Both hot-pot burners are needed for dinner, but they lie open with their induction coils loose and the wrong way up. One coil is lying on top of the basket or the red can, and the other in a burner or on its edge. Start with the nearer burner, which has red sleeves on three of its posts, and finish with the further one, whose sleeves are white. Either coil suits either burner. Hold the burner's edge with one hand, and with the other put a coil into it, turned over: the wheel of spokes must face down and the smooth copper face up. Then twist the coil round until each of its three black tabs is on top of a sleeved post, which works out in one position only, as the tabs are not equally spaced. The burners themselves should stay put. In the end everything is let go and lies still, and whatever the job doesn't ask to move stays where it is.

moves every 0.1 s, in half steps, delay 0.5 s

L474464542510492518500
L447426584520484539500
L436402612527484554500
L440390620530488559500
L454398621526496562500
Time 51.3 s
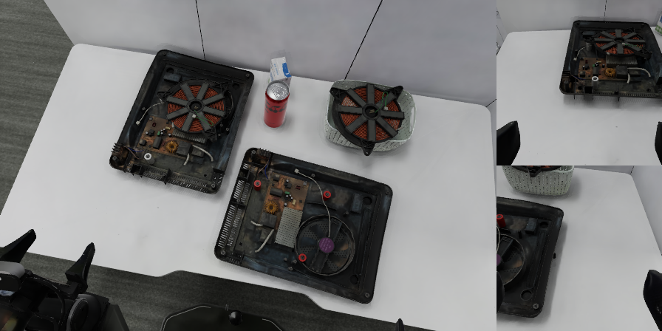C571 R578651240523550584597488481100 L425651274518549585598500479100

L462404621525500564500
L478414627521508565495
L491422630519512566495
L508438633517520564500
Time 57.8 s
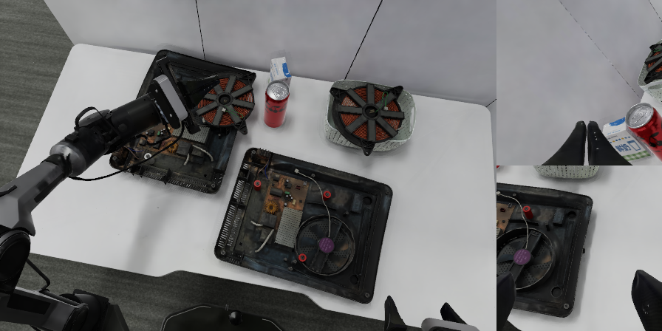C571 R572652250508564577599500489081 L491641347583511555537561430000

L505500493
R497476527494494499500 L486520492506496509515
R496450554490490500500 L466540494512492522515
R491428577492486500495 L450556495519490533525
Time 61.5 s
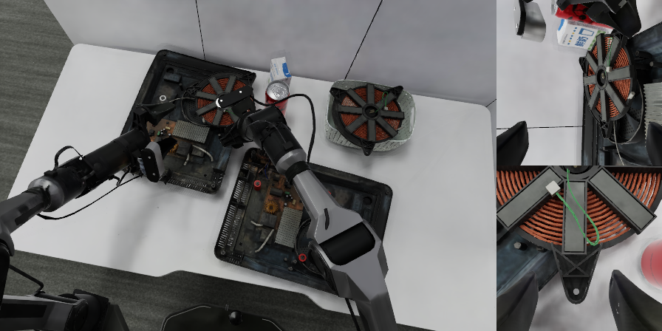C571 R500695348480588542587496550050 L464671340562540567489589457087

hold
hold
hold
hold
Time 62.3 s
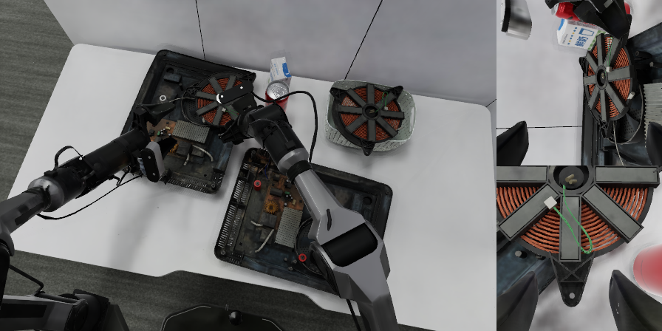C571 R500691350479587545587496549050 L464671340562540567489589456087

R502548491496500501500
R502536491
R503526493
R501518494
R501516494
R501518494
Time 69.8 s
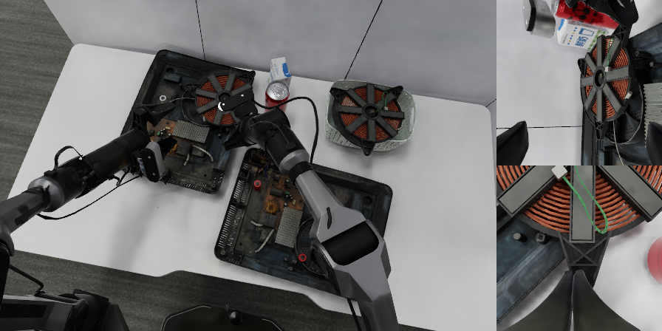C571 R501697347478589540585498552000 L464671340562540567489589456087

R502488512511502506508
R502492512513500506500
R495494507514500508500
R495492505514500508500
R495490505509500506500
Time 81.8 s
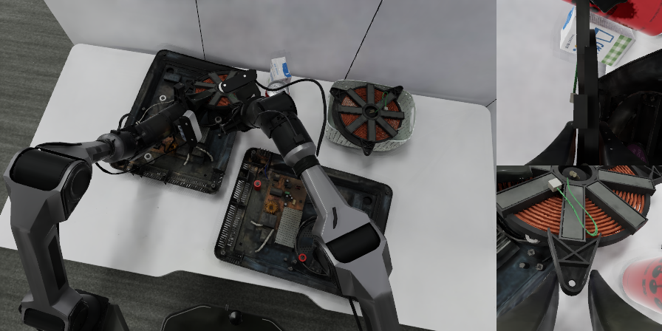C571 R501684353474584547586498552020 L481687366571525566506591458014

L504498497
L504498497
L504498497
L504498497
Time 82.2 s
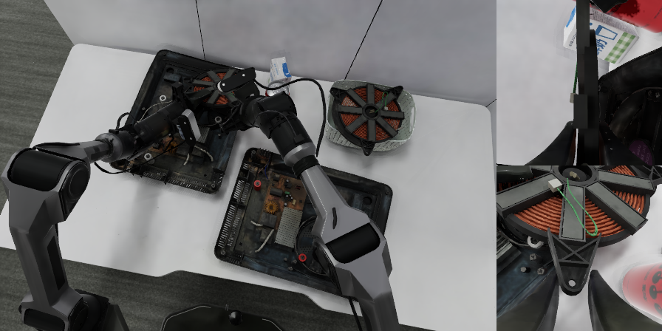C571 R500683353473583548585497552020 L481687367571525566506591459014

L504498499
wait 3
R500502502500500500518
R500502500500500500518
R504470491507500503518
R508444478512500508507 L497500505
R524444446509500506505 L488476500
R536456424507500505500 L482452493500496502490
R568492409494506501500 L479422484498494498490
R590518409485510499500 L480406479495494495490
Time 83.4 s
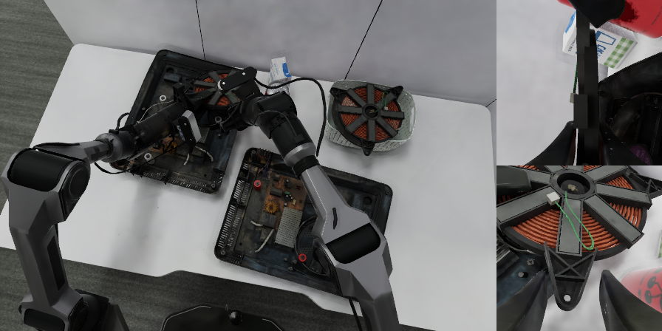C571 R500681354473582551586496552040 L482686365573524564505591459014

R622538423475518499500 L490396469488490482490
R642544436469522498500 L499394462480486471490
R649544438465526501500 L513394451469484457490
R651542436464528503500 L529392441461484444490
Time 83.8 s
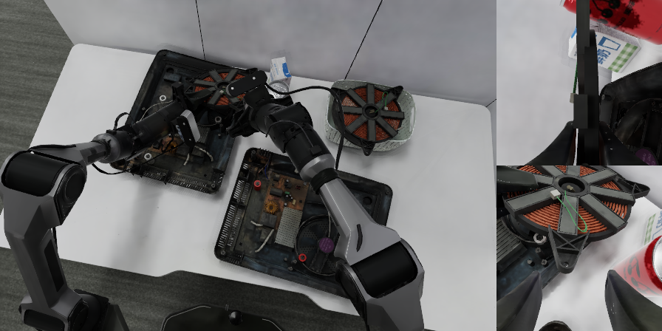C571 R506672344471578556586495551044 L482680363573523564506591460014

R640540424462528505500 L536406436453486436490
R632540415461528508500 L538418435446486433490
R618538404461526510500 L537444438440488434490
R608536397462526514500 L537462440436490435490
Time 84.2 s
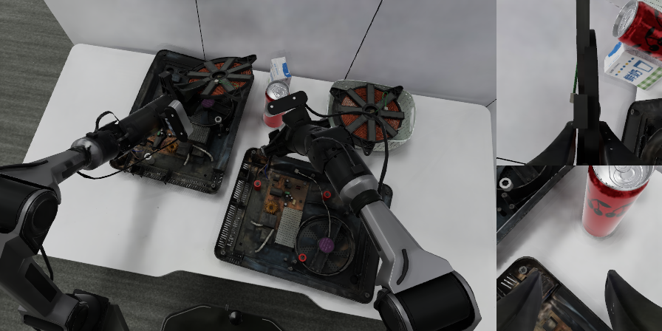C571 R529675335479583551592499540044 L482661357573518566521586454014

R593532392464524515500 L538484446431494438490
R584532388465524519500 L541498447429496440490
R573540382462526524500 L545516450424496445490
R566548379459528528500 L549530450423496450490
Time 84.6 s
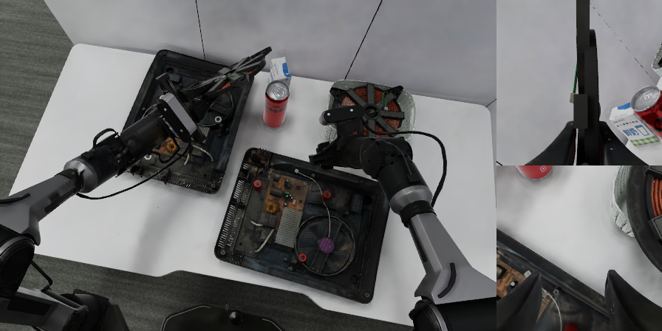C571 R554679324485590541597506522044 L490646345573509567551558437014

R560560380456532537500 L549542450422494454490
R555566385455534543500 L549548448420494456490
R536568412465530539500 L548552444419494459490
R516574436474524534500 L549556439419494459490
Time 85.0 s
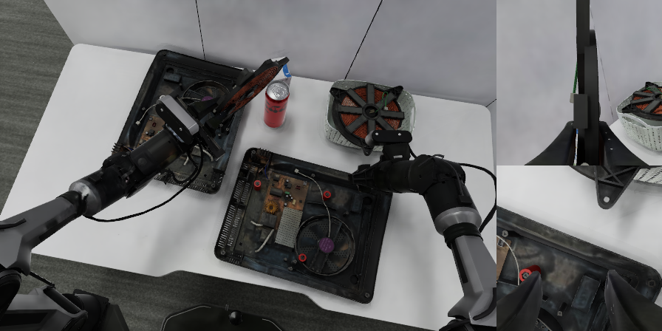C571 R570682311484594531599514507044 L497644336575508566564517425014

R488566462482512524494 L547560436417492463490
R471558477487502517494 L546564432416492465490
R467542486490498512500 L541566427417490469490
R469530488492498512500 L540568423417490471490
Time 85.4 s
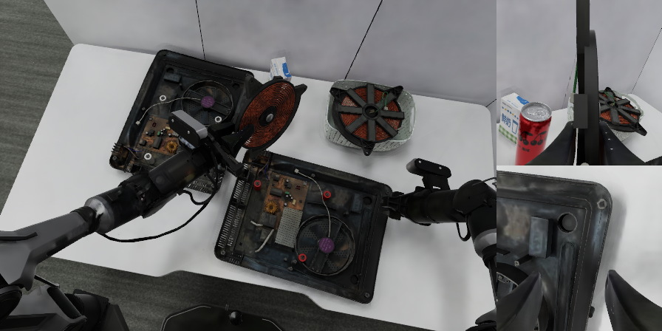C571 R585691293474595518593530479044 L507650325576516562563462432014

R471520487492496512500 L537568419418488475490
R473514487492496510500 L535566418418488475490
R475512488492496510500 L529566427429488481490
R475510488492498510500 L522566437442490485490
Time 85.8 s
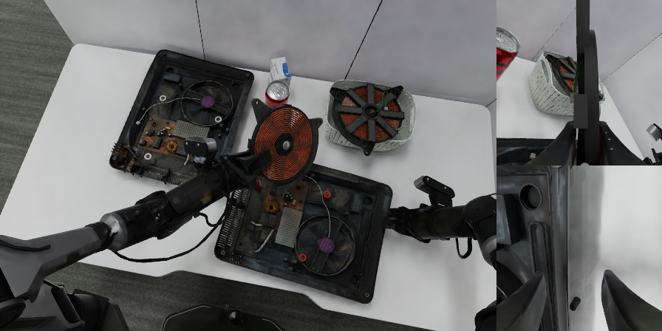C571 R585699289468594514590535472039 L515657312579526556552424462014

R477510488492498510500 L514574457462494493490
R477510488494498509500 L505578473475496499490
R482508489493498507500 L502554489488498500490
R486504492495498505500 L503528495
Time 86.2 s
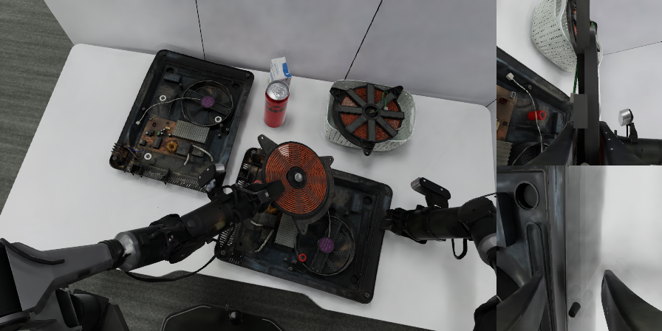C571 R585701289467593514589535473039 L521666299580536548539408503014

R491502494 L504510497
R493500495 L504504499
R497498496 L504506497
L504508497
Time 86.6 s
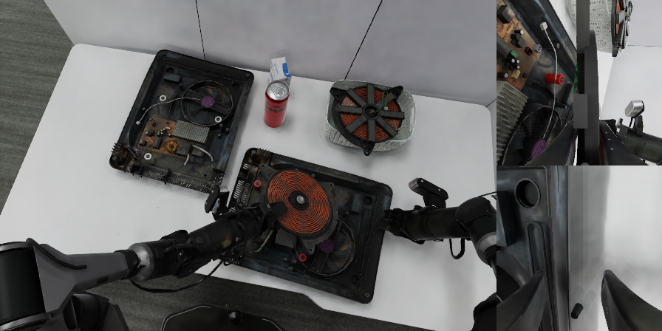C571 R583702289466593512589537472039 L521677293579542545536409522014

L502506500
L502504500
hold
hold
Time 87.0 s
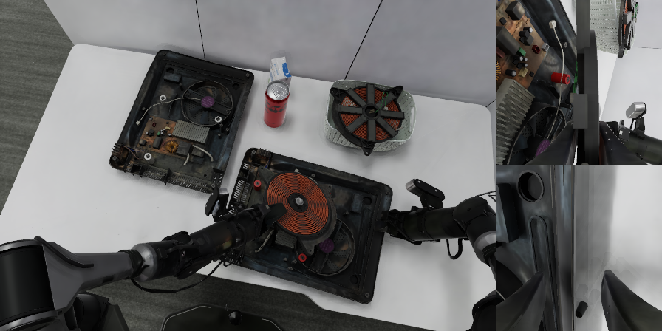C571 R582702288464593511589537472039 L522677293579541545535409522014

hold
hold
R500500502502500500482
R502500502502500500482 L500498502
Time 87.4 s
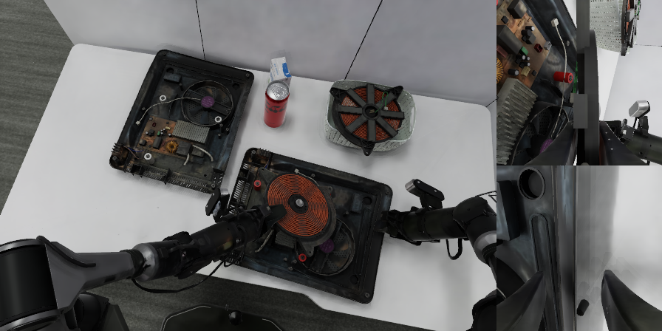C571 R582702288464593510588538472039 L522678293579542544536409522014

R502500502502500500477 L505506503502498500490
R502500502502500500485 L507516503
R502502502502500500495 L509522502
R504502501500500500495 L510522500500496498490
R504502501500500500495 L508522498
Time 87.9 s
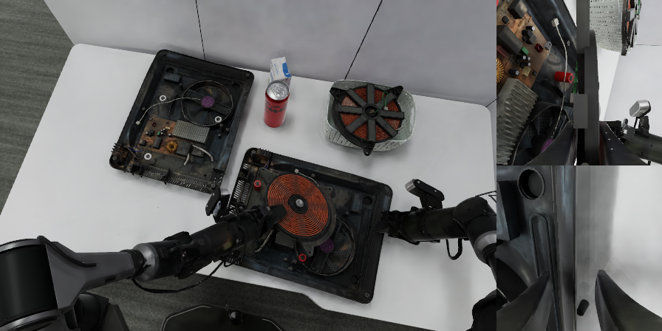C571 R582702288464593510588538472026 L522678293579542544536409521014

L506522499
L504512501
L502506500
L500502500
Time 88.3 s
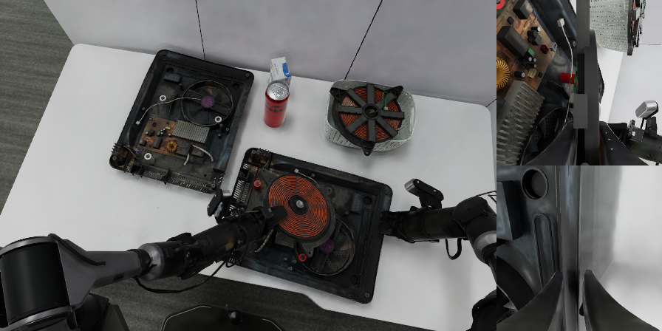C571 R582702288463592511588538473013 L522682293579543544538410520014

hold
L498504498494498501514
L497508496494498503500
L495510495493498507516
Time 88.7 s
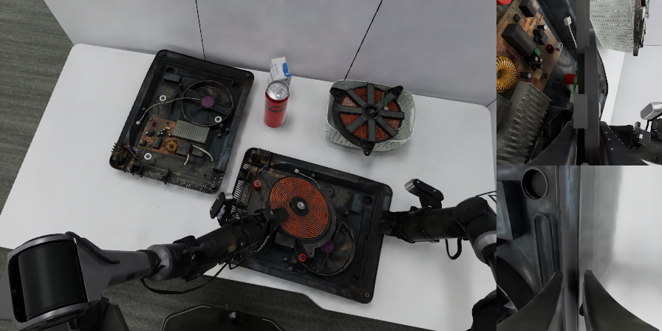C571 R582702288463592511588538473013 L523685293579542545537409519014

L491514494492498512505
L489522494491498514520
L488528492491500514518
L490532492489500516527
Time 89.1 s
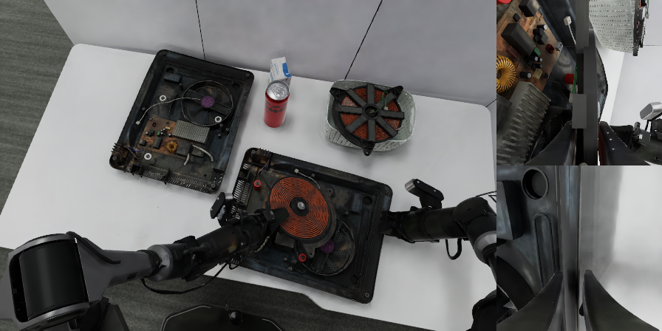C571 R582702288463592511588538473013 L524684293579541546536409520026

L492536491487500519519
L495540495488500521523
L495542497488500521515
L489536494491500516513
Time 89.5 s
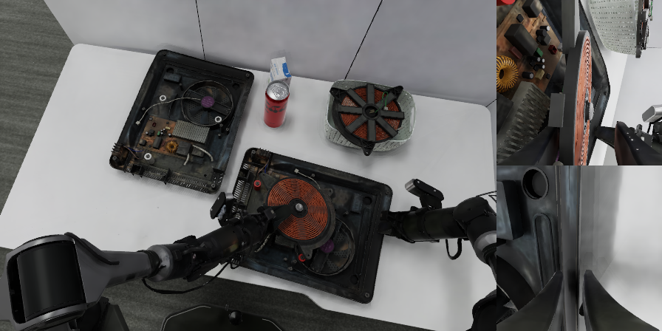C571 R582702288463592511588539473013 L523685293577544546538410522048

L482530491492500512507
L466526482492500512500
L450530473492500512500
L443518470492498512500
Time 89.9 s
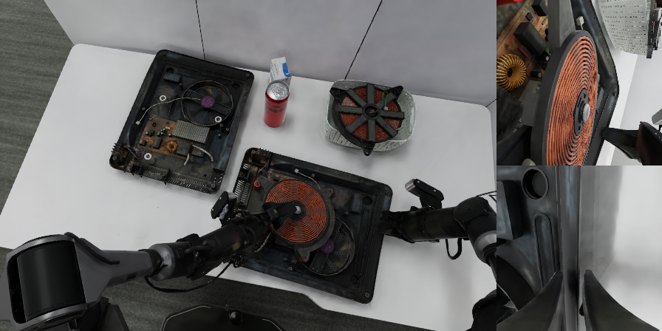C571 R582702288463592511588539473013 L524687293575549544542413524077

L445504470492498510500
L450466473495498505500
L450438473496498503500
L449434467496502503500
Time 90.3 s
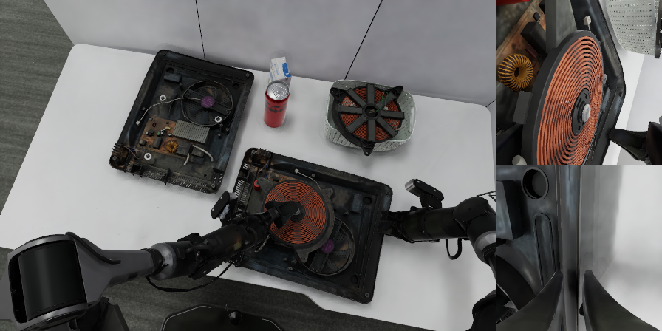C571 R582702288463592511588539473013 L522689292573552544545415525087

L448444461497504505500
L459482465494506509500
L470514473492506514500
L480538479491506516500
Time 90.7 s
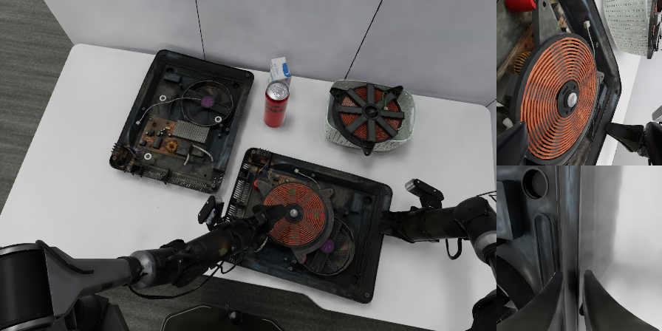C571 R582702288463592511588539473013 L516678289575548546541412525087

L484542481491504516500
L484542481491504514500
L486540480491504514500
L489534484492504510500
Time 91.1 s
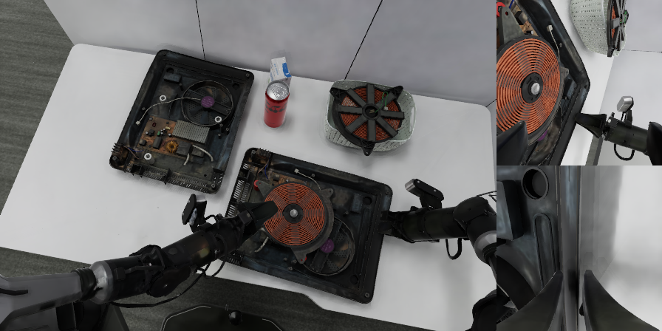C571 R582702288463592511588539473012 L512666287577543548537410523087

L494522489495504507500
L497510494
L500504498
hold
